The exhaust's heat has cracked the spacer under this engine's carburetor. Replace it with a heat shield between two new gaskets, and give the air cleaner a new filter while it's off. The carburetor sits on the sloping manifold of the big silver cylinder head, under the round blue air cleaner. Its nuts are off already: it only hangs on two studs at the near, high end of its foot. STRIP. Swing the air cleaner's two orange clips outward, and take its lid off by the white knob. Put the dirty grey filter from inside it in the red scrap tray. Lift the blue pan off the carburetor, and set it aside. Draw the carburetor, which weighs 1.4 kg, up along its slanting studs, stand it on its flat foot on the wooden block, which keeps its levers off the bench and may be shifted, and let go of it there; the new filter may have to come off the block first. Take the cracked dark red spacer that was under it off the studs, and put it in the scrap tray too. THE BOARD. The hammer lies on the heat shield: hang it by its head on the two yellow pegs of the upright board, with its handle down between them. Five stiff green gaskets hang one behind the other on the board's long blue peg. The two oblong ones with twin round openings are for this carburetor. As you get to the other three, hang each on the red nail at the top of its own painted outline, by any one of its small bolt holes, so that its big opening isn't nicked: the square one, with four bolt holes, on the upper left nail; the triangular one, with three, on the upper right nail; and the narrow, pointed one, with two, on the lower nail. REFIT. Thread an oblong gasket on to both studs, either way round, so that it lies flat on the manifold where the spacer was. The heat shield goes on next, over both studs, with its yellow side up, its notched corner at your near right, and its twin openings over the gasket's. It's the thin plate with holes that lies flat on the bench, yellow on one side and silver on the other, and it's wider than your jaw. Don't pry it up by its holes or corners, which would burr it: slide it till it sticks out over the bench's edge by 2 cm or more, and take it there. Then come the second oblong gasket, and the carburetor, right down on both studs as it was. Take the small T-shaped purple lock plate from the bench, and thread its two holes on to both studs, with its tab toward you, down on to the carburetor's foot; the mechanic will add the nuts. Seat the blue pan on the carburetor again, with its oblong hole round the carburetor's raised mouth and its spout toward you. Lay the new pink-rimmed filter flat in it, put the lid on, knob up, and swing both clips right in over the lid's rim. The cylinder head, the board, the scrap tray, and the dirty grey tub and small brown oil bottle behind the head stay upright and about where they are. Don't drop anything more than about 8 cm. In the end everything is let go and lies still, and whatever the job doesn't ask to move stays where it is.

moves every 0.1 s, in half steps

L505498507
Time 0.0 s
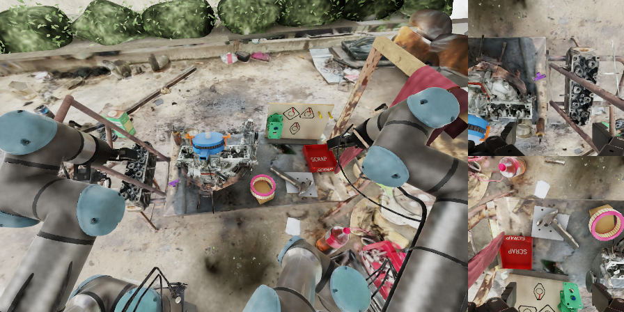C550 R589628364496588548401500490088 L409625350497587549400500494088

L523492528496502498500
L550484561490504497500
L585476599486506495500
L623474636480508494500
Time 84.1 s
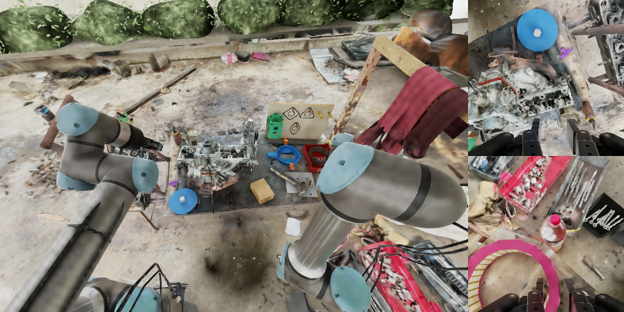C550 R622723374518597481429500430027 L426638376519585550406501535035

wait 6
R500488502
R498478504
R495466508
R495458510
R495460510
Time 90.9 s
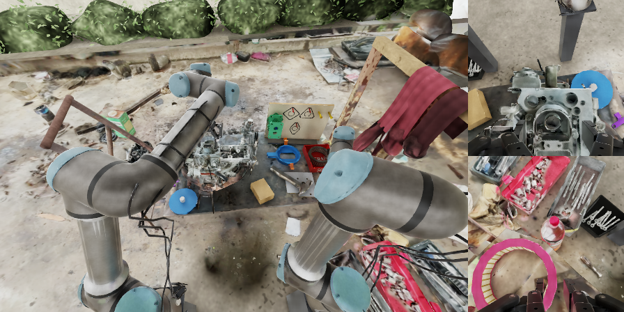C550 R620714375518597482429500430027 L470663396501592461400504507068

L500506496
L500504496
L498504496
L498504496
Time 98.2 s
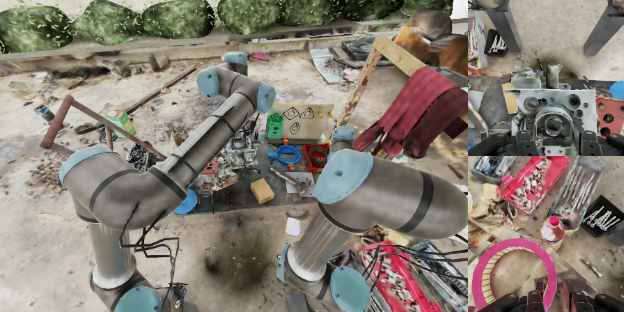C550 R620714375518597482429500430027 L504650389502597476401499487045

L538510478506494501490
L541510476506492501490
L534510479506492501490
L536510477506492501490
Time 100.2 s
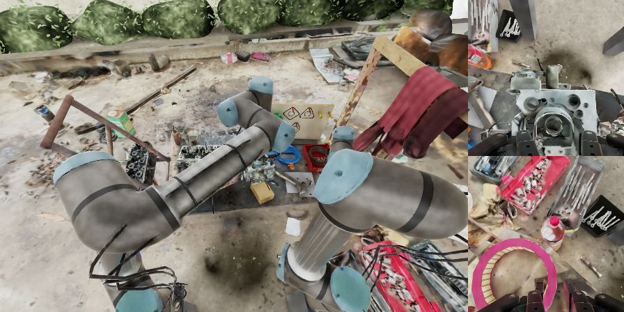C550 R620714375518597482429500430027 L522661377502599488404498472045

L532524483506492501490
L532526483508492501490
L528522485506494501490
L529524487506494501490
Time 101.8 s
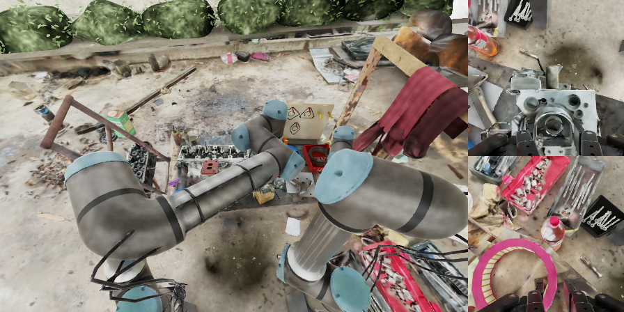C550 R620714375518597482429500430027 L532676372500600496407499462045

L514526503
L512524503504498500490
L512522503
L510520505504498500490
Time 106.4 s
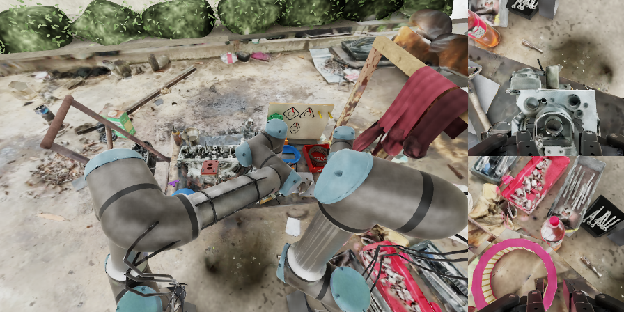C550 R620714375518597482429500430027 L535695374500600500409500458045

L498504500500500502522
L498502500500500500522
L500502500500500500520
hold
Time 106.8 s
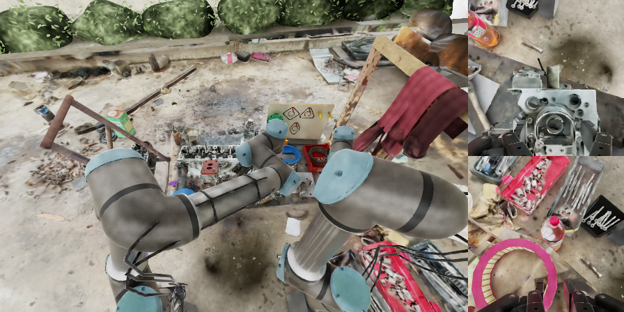C550 R620714375518597482429500430027 L535695374500600500409500458067

hold
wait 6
L500488500
L500478500
L500466500
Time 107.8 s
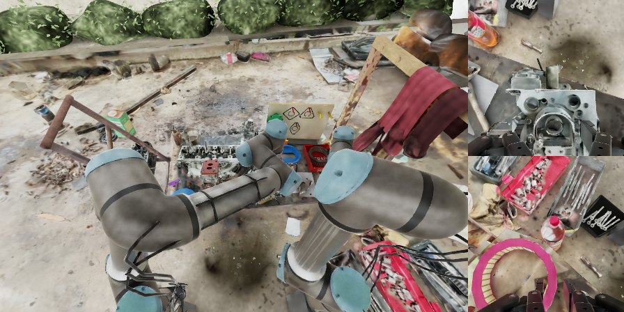C550 R620714375518597482429500430027 L535695374500600500409499458066

L500456500
L500454500
L500454500
L500454500
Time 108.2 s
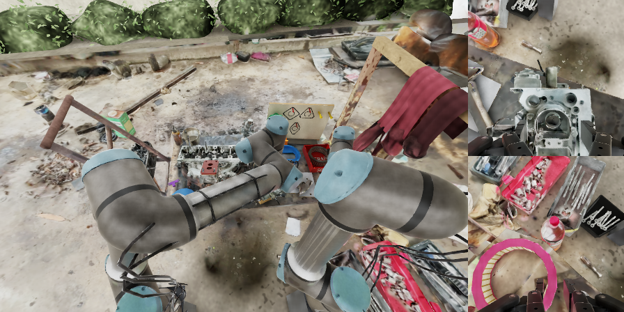C550 R620714375518597482429500430027 L535690374500600500409499458066

L500462500
L500472500
L502482500
L502488500
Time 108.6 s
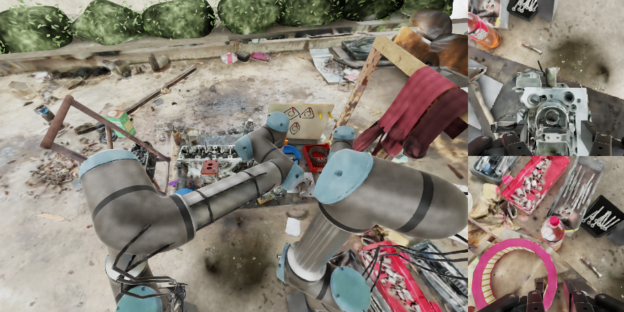C550 R620714375518597482429500430027 L535687374500600500409499458066

L502492500
L500494500
L500496500
hold
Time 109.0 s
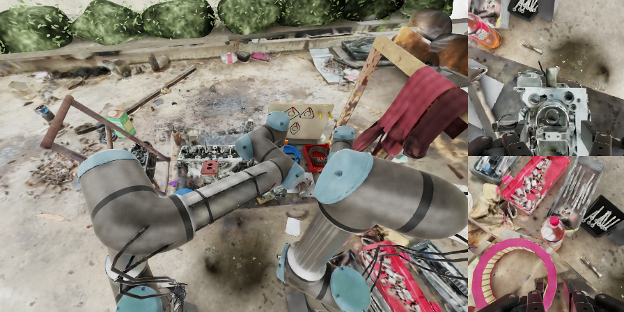C550 R620714375518597482429500430027 L535686374500600500409500458066

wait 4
L496498504
L483492510502504498500
L464480521504508496500
L437466532507512493500
L410450542507518489500
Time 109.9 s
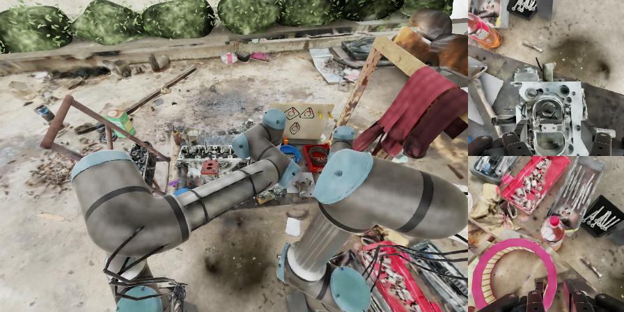C550 R620714375518597482429500430027 L531684376501600501408502461066

L383436551511522487500
L358424555513528485500
L336416556518532484500
L314408554522536484500
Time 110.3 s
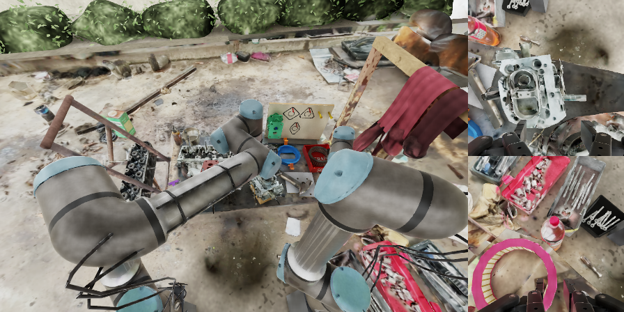C550 R620714375518597482429500430027 L516675383508599506405509471066

L296404549525538486500
L283400539529540487500
L274400528533542491500
L269400516537542494500
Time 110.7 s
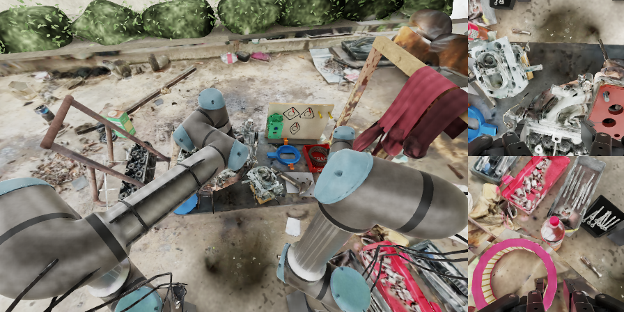C550 R620714375518597482429500430027 L491663388516598516402517489066

L267402502540542498500
L270408488542542500500
L275414476542540504500
L286420465541538508500
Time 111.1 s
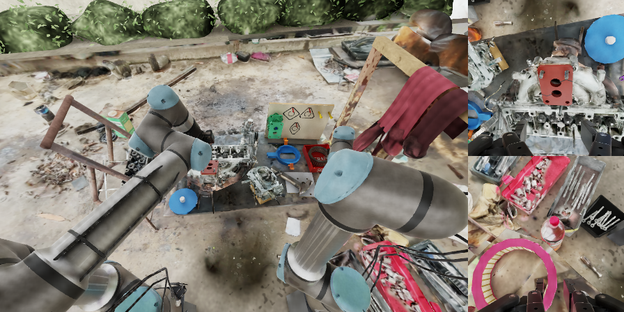C550 R620714375518597482429500430027 L463651388520594529402518509066

L301428457541536512500
L318434450539532514500
L338444448537530516500
L358452448533526515500
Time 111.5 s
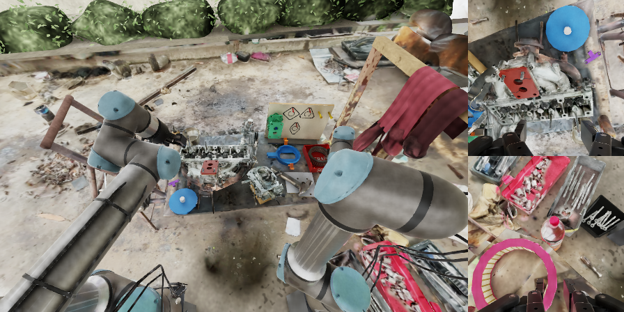C550 R620714375518597482429500430027 L441643382521589541404510526066

L382460452527520515500
L406470459523516514500
L433480469515512510500
L458488480509508507500
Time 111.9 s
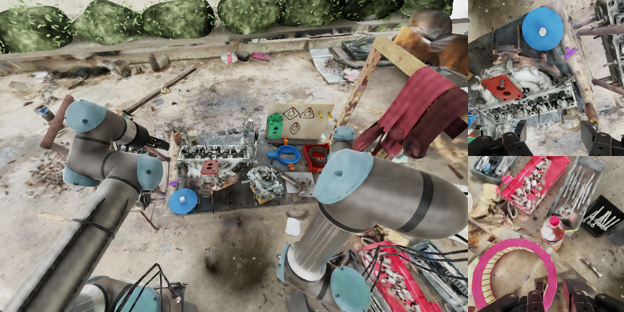C550 R620714375518597482429500430027 L429639377519585548406502533066

L475494488506504505500
L487498493
L492500497
L494500499
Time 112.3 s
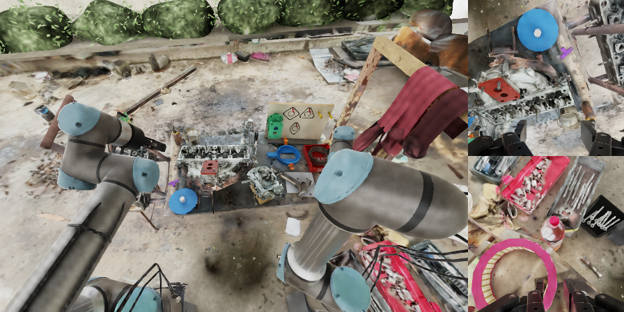C550 R620714375518597482429500430027 L427638376519585550406500535066

L496502500
hold
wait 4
R495498506
R482490522502504500500
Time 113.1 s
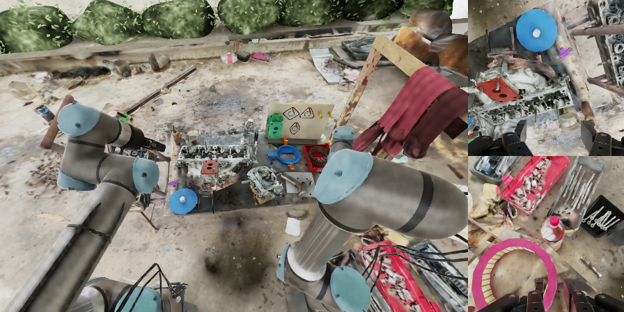C550 R620714375518597481429500430027 L426638376518585550406500535066

R459478546502508502500
R433460574504514504500
R400444597506520505500
R368426616505526507500
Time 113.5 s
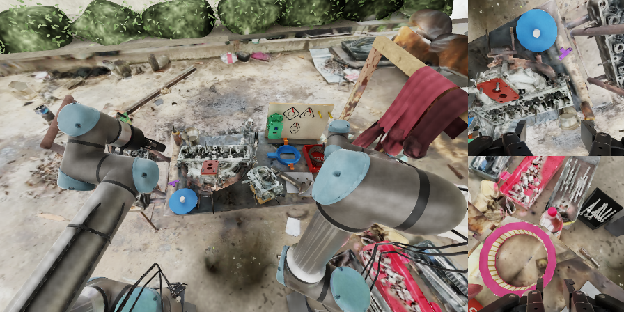C550 R613710383516597482425500434027 L426638376518585550406500535066

R333408627503532506500
R301394627503536508500
R338414597501528506500
R317404587499530506500
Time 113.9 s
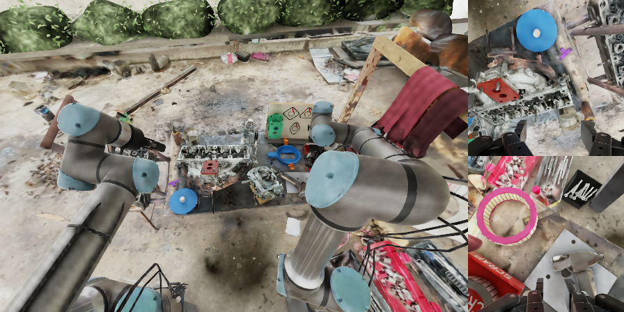C550 R593699397511598482417499444027 L426638376518585550406500535066

R296396575497532506500
R267380566495536506500
R309404548496530504500
R296398533494530503500
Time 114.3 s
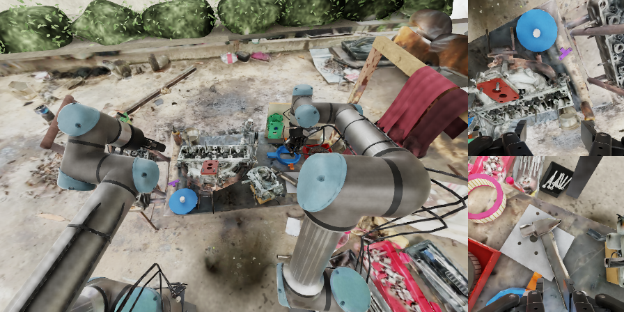C550 R568687406506598479410496456027 L426638376518585550406500535066

R291396516492530501500
R281390501492532501500
R282388489490532499500
R301396477490530499500
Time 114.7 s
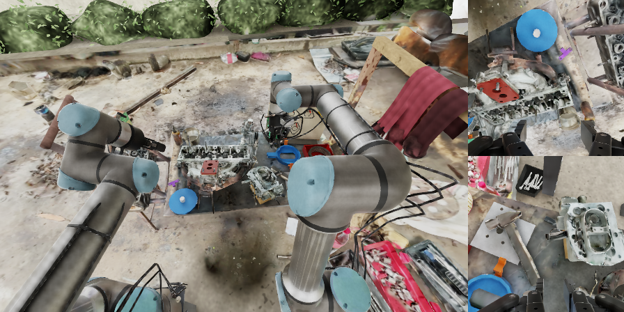C550 R547676407503597476406494466027 L426638376518585550406500535066

R332412474492524497500
R376436474494518497500
R419458482496512500500
R453476487498506500500
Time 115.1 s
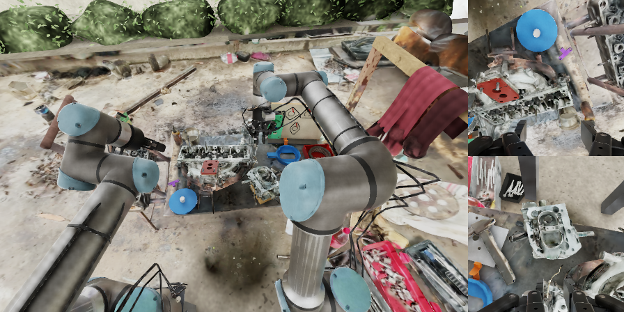C550 R527666404501596473403494476027 L426638376518585550406500535066

R476488494
R488494497
R494498499
hold
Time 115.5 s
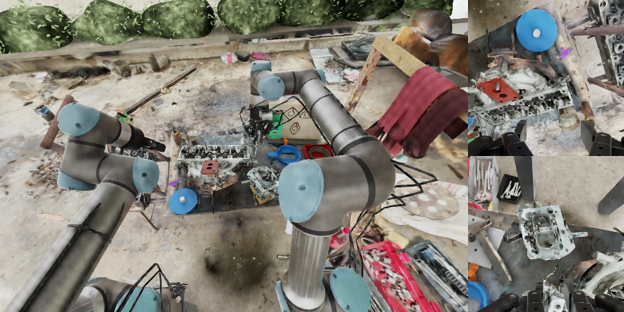C550 R525664403501596473403494477027 L426638376518585550406500535066

hold
R486504503498502500500
R447514507496508498500
R391532510492516497500
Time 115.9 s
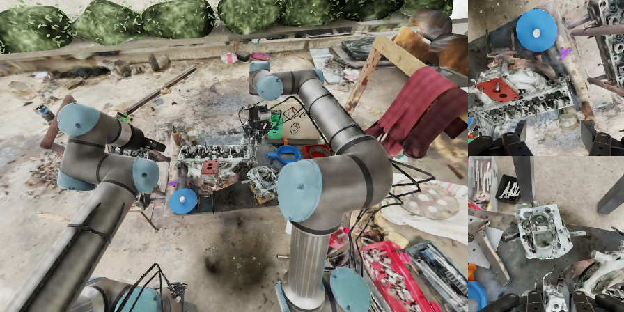C550 R524665404501596472403494477027 L426638376518585550406500535066

R328552508488524495500
R275570498487530493500
R242586485483534488500
R293570482487528491500
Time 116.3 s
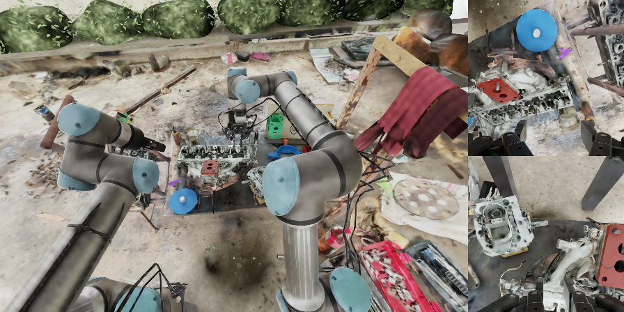C550 R499672404500594467401496489027 L426638376518585550406500535066

R296572470487528489500
R317568462489524489500
R349558463491520491500
R392542472493514493500
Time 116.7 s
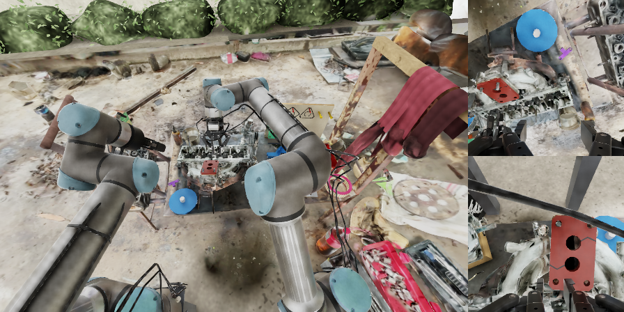C550 R476680401500593462400500500027 L426638376518585550406500535066

R433528482494508495500
R465516491
R484508494
R494504497
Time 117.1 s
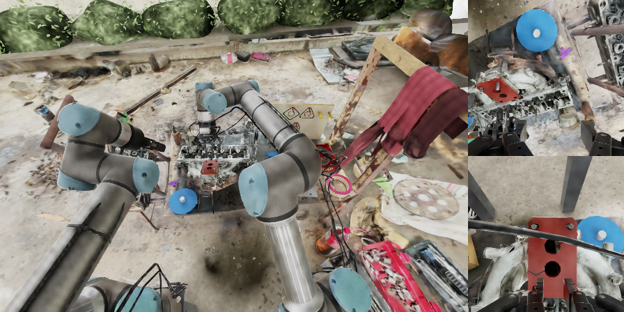C550 R470683399500592461400502502027 L426638376518585550406500535066

hold
hold
hold
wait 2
R502502500500500500513
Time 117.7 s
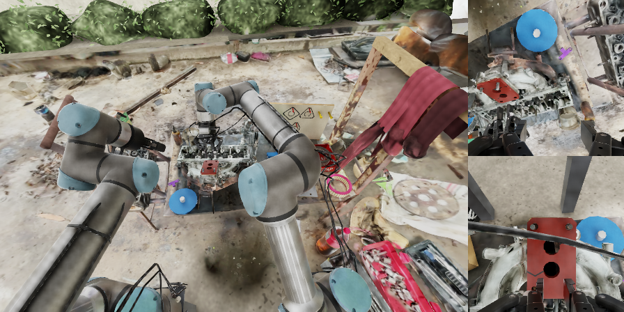C550 R470683399501592460400502502027 L426638376518585550406500535066

R502502500500500500513
R502504498500500500534
R500506498500500500533
R500508496502500500540
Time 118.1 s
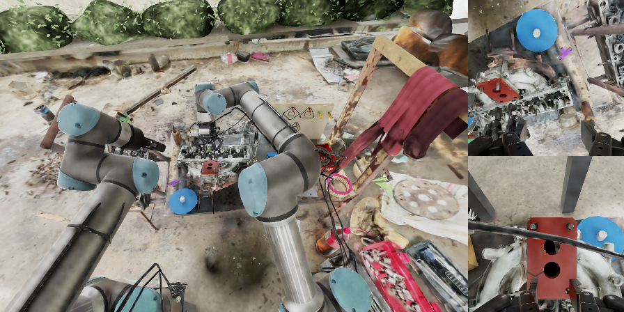C550 R470684398501592460400502502048 L426638376518585550406500535066

R500508496502500500539
R501506494502500500532
R501506494500500500526
R501506494500500500512
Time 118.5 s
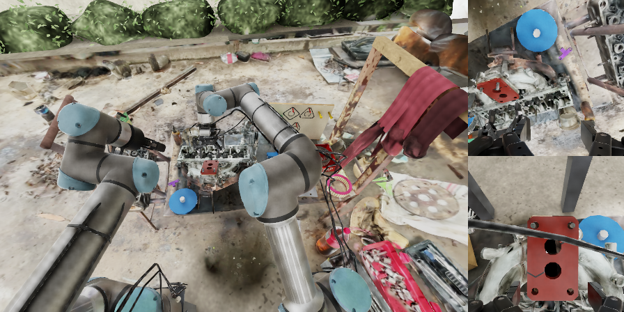C550 R470685398501592461400502502084 L426638376518585550406500535066

R499504494500500500508
R499510492
R499516490
R499526486
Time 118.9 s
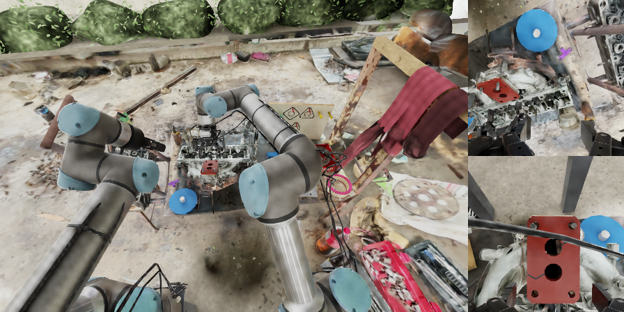C550 R470687397501592460400502502088 L426638376518585550406500535066

R500532484
R499528486
R497528486
R497526486
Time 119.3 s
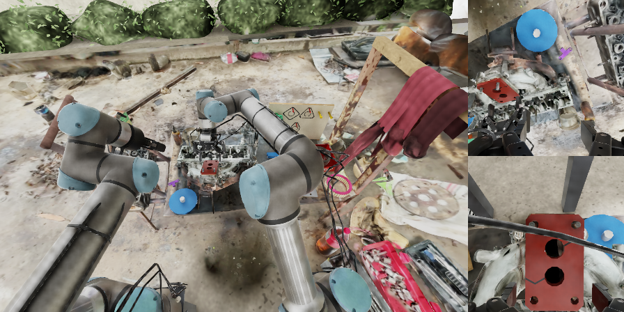C550 R470690396501592460400502502088 L426638376518585550406500535066

R497522488
R499518490
R499512492
R499506494
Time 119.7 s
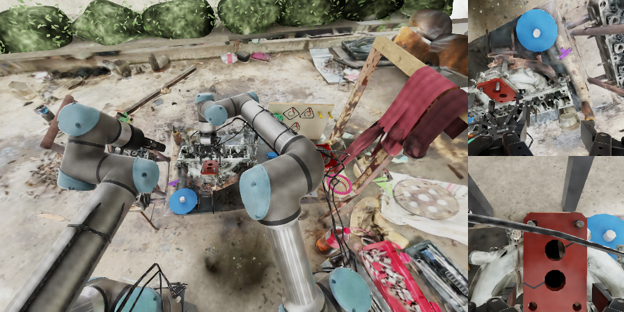C550 R470693394501592460400502502088 L426638376518585550406500535066

R498502496
hold
R498498498500500500460
R498498500500500500460
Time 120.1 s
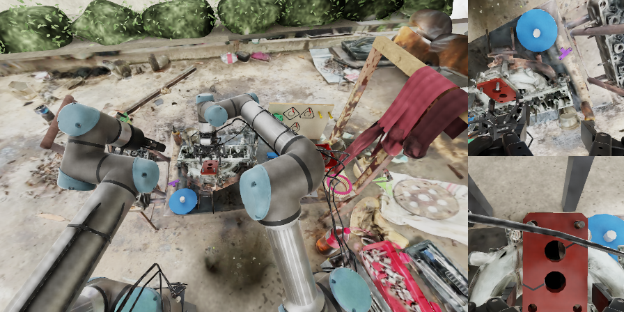C550 R470694394501592461400502502087 L426638376518585550406500535066

R498498500500500500460
hold
R500498500500500500460
R500498502500500500460
